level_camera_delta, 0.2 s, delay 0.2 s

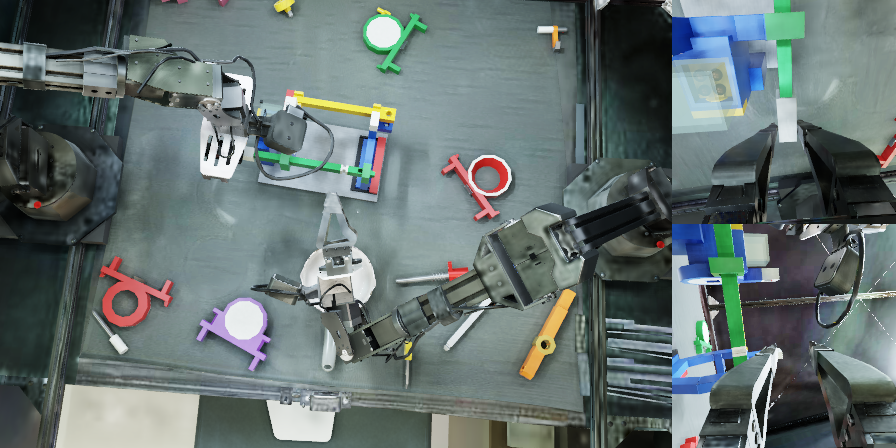R -4 870 240, -18 -26 95, -2 -96 -27, 28. L -157 909 331, -1 100 -2, -17 -2 -99, 16. Camera 1031, 0 97 23, 100 0 0

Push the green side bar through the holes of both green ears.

R500500500500500500501 L500501500500500501518
